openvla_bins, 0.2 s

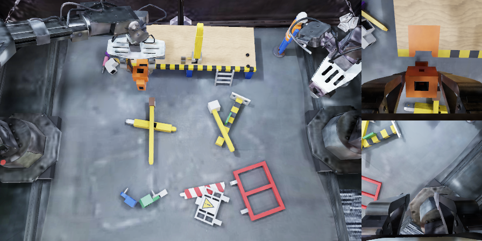R 336 -79 633, -1 31 95, 76 -62 20, 39. L -120 -150 790, -2 32 95, 100 2 1, 43. Camera 787, 0 -31 -95

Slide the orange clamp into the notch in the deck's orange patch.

128 128 128 128 128 128 161 128 128 128 128 128 128 0
